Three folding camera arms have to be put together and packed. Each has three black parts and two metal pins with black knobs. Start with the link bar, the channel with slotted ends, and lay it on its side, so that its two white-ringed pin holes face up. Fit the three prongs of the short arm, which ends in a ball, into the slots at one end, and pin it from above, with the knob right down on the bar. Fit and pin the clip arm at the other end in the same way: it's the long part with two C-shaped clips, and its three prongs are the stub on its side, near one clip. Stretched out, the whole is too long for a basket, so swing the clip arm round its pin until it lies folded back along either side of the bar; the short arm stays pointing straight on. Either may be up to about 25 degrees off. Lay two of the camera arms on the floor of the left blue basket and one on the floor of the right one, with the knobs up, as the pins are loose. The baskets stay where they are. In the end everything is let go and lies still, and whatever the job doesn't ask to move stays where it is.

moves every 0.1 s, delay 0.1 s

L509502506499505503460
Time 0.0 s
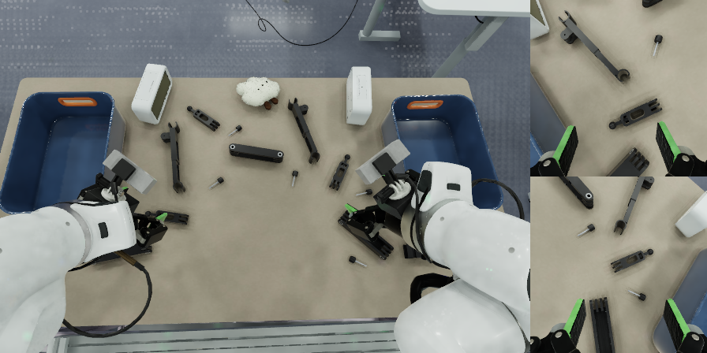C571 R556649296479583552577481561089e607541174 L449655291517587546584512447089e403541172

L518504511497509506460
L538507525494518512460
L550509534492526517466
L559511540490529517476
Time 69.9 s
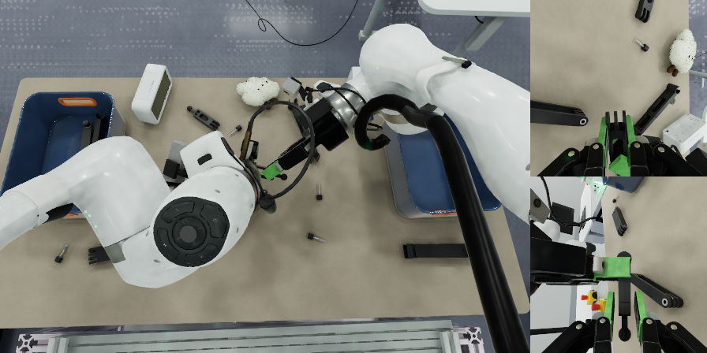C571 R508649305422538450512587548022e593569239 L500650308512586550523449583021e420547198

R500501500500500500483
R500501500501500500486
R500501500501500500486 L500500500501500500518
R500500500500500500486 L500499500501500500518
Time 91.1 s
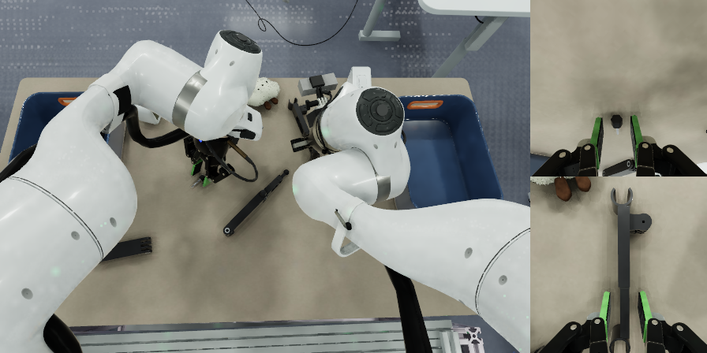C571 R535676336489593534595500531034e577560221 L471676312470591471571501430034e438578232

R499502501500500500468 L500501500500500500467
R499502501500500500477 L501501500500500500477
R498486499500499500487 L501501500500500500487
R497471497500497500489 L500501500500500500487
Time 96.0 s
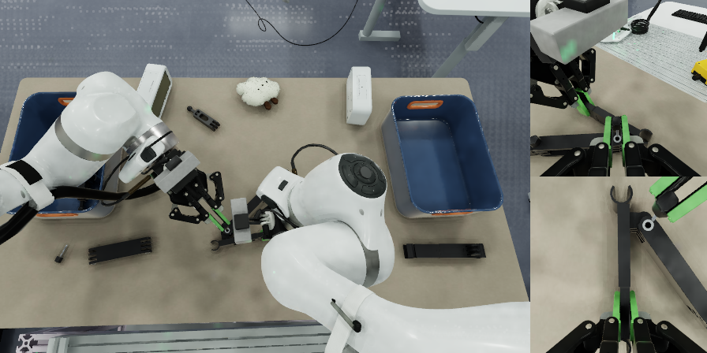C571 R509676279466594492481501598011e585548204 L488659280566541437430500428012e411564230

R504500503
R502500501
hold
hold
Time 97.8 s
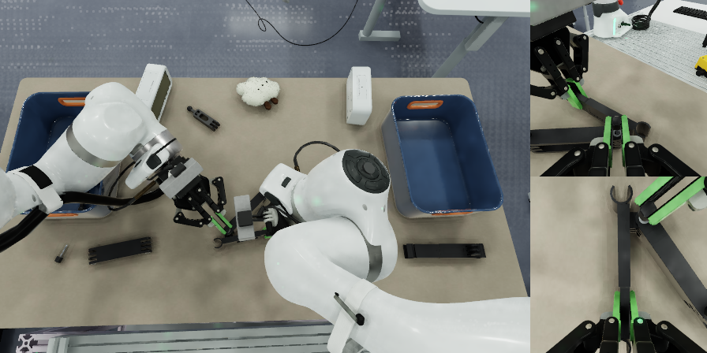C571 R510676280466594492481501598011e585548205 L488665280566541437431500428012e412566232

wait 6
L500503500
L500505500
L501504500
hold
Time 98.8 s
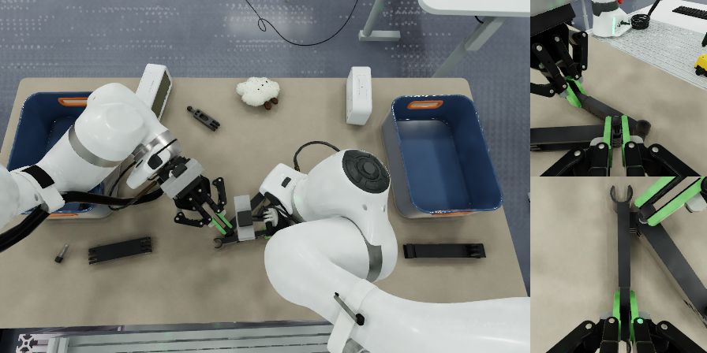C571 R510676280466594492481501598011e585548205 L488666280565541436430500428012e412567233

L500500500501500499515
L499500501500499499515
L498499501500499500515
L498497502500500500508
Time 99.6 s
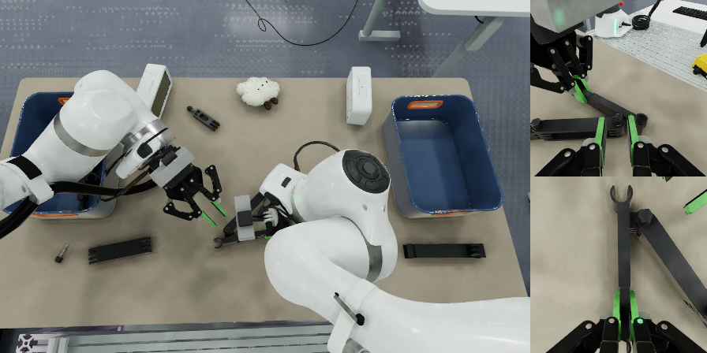C571 R510676280466594492479501598011e585549205 L482660285565543438432496426027e410565231

R499500516498483501490 L446459501489485535500
R498500518499481501490 L448464498487483537500
R496500515499483500490 L450471497487480537508
R495500512500485500490 L450469497489479537508
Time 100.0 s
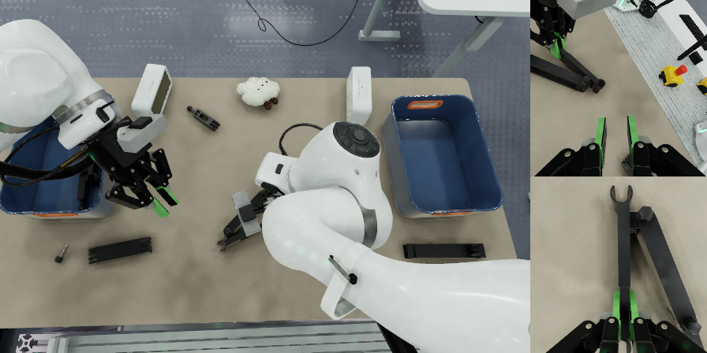C571 R510676286469594483456501590011e583551211 L460644286553562442465453419028e407555219

R497500506499491500514 L448471493492478537506
R500501503499498500512 L449475490493477536500
R500499500500500500512 L451496486497475534500
R499496500500500501505 L450511483501474534500
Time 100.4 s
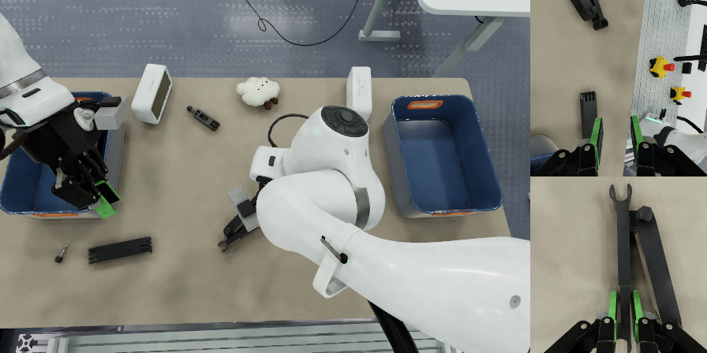C571 R509676288471594480447502585021e582553214 L439633283534578448525439425035e406548206

R500479501501500500500 L451533479507474530500
R502464501 L453544478510475526500
R489469501509490489540 L454552478515475521500
R477487502516481480540 L455552479518475518500
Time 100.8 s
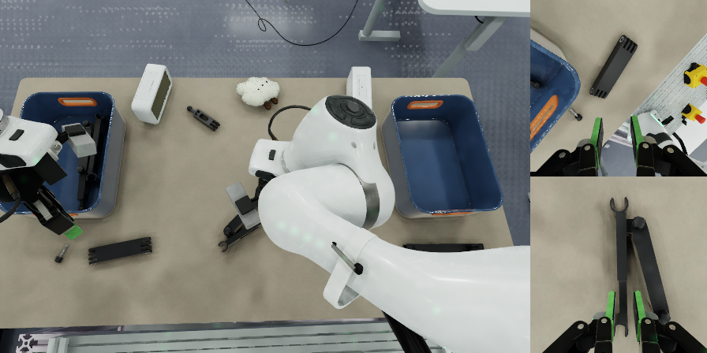C571 R509667289474595482444500583025e583552211 L418647275514593465573466441035e404542187

R469509502516483479540 L458549479521475514500
R479514504511488484538 L458549479522476512500
R499508509505495492530 L470535487516483508500
R499500503501499498521 L482521492509490505500
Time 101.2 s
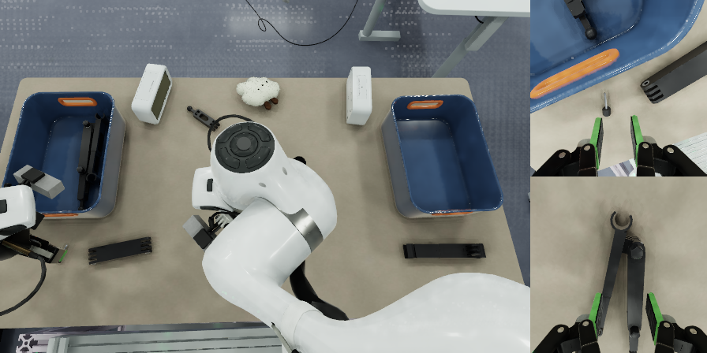C571 R500668289500600498427501569058e575554210 L401666267502600495594497467035e403541168

R500497500500500500512 L493505501503496502500
L497502501
hold
hold
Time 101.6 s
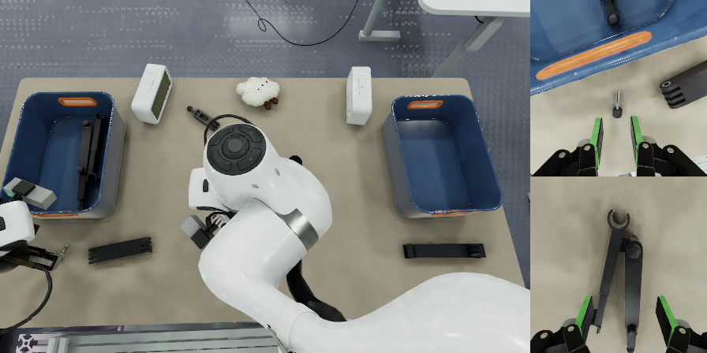C571 R499668289501600499427501569075e574555210 L398669266499600501596501472035e403541165

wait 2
R500509500 L500510499499506500500
R501519500 L500519499499512500500
R500521500 L500521500500508500500
R499514501 L500515501
R499504500500499501460 L500506500500500500464
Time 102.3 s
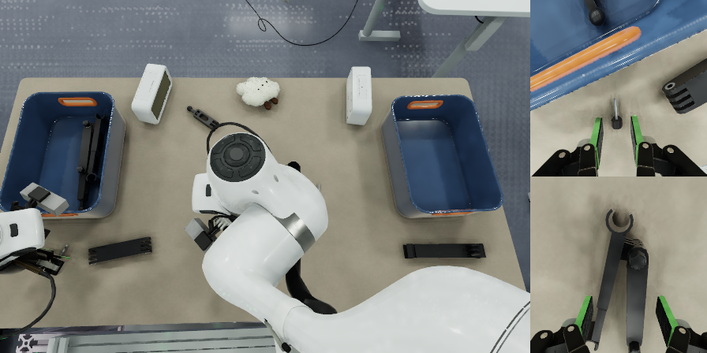C571 R500675289501600499427502569075e573557212 L398676265499600500593501462035e403541170

R500502500500499501460 L500503500500500500464
R500502500500500500460 L500501501500500500467
R499500500500500500460 L500501501500500500477
R499499500500500500460 L505488501500498500487
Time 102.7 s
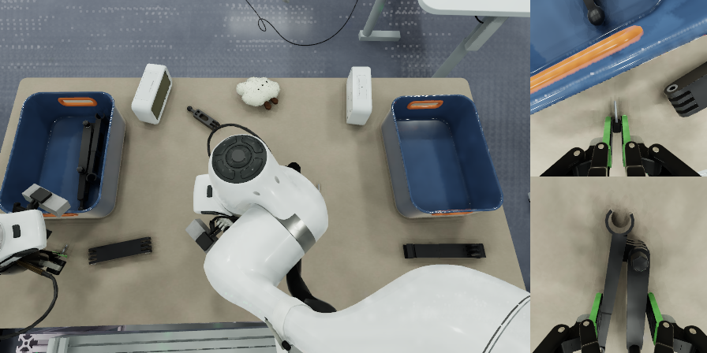C571 R500676289501600499427501568048e573557212 L398677265499600500593501462013e403541170

R499500500500500500460 L510475503500497500487
R503487500500501500467 L535469509500491500487
R505474501500503500468 L555474514499485500490
R526461509500516500468 L569488518499483500490
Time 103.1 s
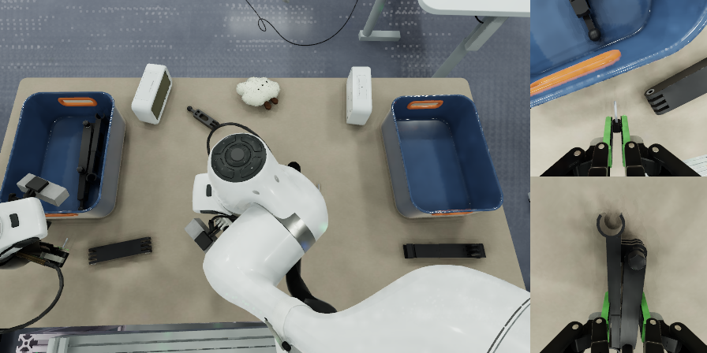C571 R500673289501600499428501569032e574556212 L407667268499600501596501472012e404541167

R545459515500527500468 L565494520499482500490
R557465519500531500490 L563499519500482500490
R554467516500532500490 L566500519500483500490
R551468515500533500490 L566503519500483500490
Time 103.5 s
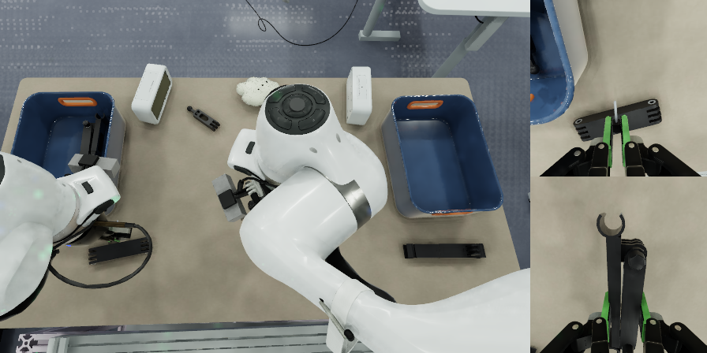C571 R518657297501600499460501592032e584550207 L434665277499600501600501497012e408541177

R553468517500533500490 L565507520499482500490
R554468517500533500490 L558517519500484500490
R553469517500533500490 L554524518500486500490
R555476518500534500490 L529525510500492500490
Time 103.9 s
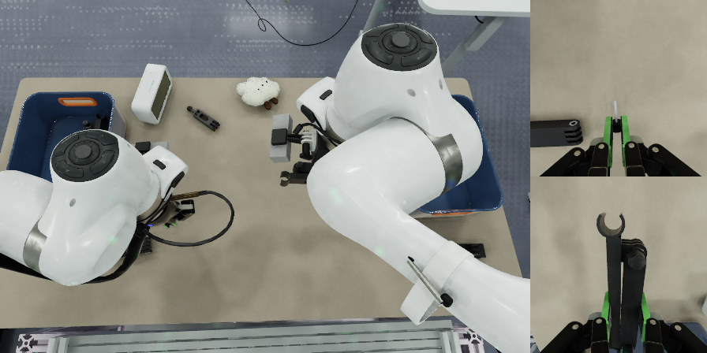C571 R541644305501600499510501600032e592546203 L460670285499600500598501522012e413544192

R558484519500536500490 L509520505
R559498520500537500490 L496509501501499501514
R558505520500536500490 L498503500501499500514
R558510521500536500490 L501499499500500500514
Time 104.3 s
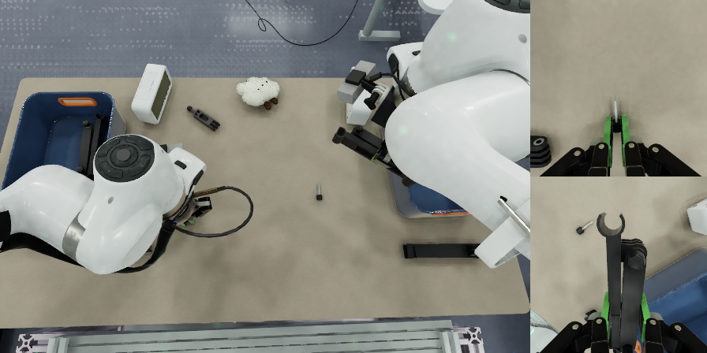C571 R566639314501600499561501580032e597545204 L465677287499600500596501526016e414546200

R558511523501537500490 L500497500500500500507
R558511522501537500490 L493487497500507500500
R558512522500536500490 L486479493500514500500
R547510518500529500490 L463480481500523500500
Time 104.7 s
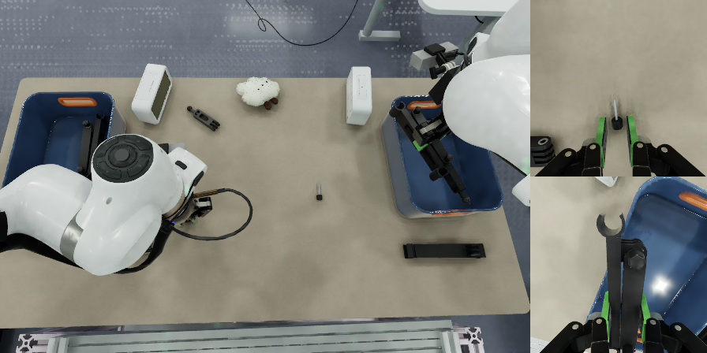C571 R592644323501600499594500535032e600547210 L463674287499600501598501519026e414545197

R536507515500522500490 L445489472500530499500
R519503509501515500490 L451497471500537499530
R514501507501510501490 L471497477500542500530
R505500504500504501490 L489498484499543501528
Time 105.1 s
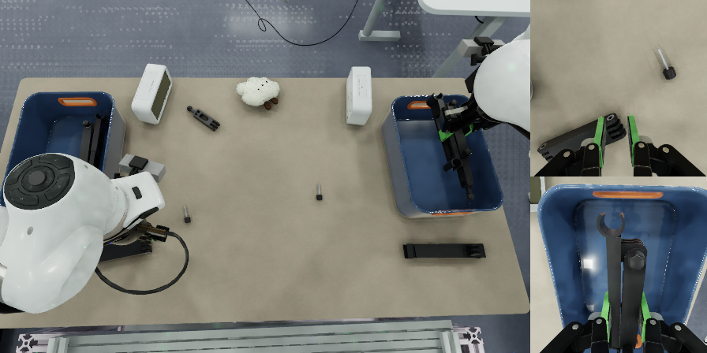C571 R606647328501600499600499506032e600550215 L445669277499600501595502470033e410542182

R501500502 L488499490498543501518
R498499501 L486499494499543500509
L488500495499543500500
L487500495499539500500
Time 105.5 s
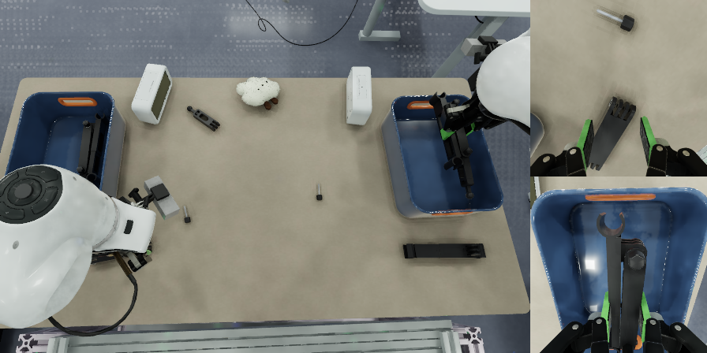C571 R607648329500600498600500504032e600550216 L441669272498600500556501417056e408541178

L486500496499536500500
L492499497500520499500
L497499499500504499500
L501499499
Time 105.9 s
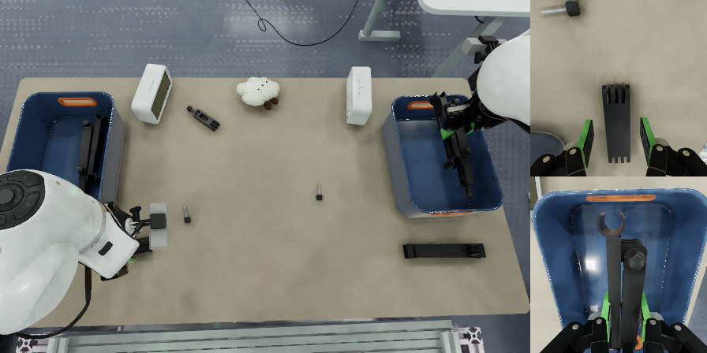C571 R607648329500600498600500504032e600550216 L437669271499600500520501402056e407541176

hold
hold
R498522500 L501509500
R496543500 L501519500500501499500
R497559502 L501522501
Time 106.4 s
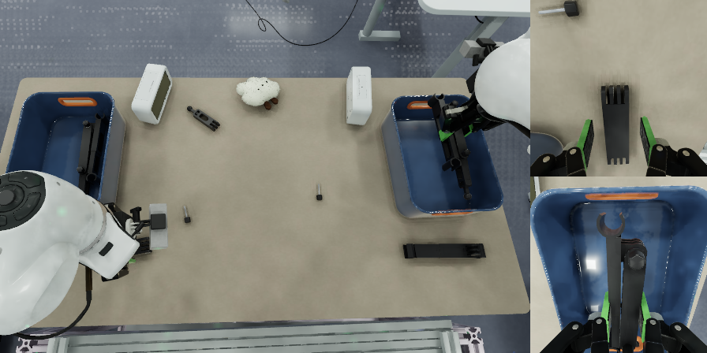C571 R606652328500600498600500504032e600551217 L437671271499600500520500402056e407541177

R499555503 L500516500
R500536502 L500505500500501500460
R500524501 L500503500500501500460
R499510501501500500514 L500502501500500500460
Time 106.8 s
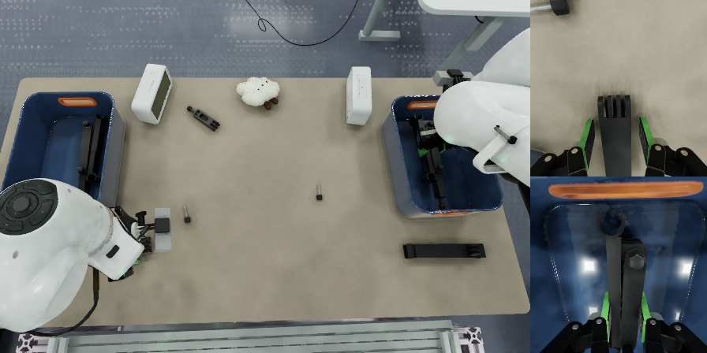C571 R606672329500600498600500504032e597555224 L437676271500600500519500402049e408541181

R500505501501500500512 L500501501501500500460
R500500500501500500512 L505487503499500500466
R500498500500500500507 L510475504496500499466
R500484500 L533467512487498497466
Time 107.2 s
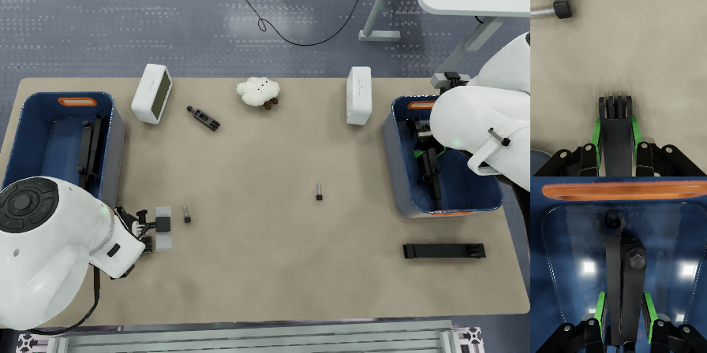C571 R606673329500600499600500504044e597555224 L438674272500600499519499402033e408542183

R500471500 L551471519479498495490
R497449497500499500500 L563477527475498495490
R494439495501497500500 L561478529475498495490
R474449486504489500500 L560474525476498495490
